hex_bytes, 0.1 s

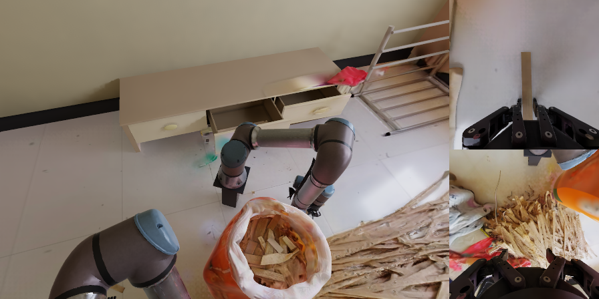R 151 618 -322, 47 87 -14, 27 1 96, 88. L 515 1336 512, -1 100 0, -39 -1 92, 29. Camera 1349, 0 81 59, 100 0 0

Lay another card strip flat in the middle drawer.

800800800800800800000800800800800800800FFF
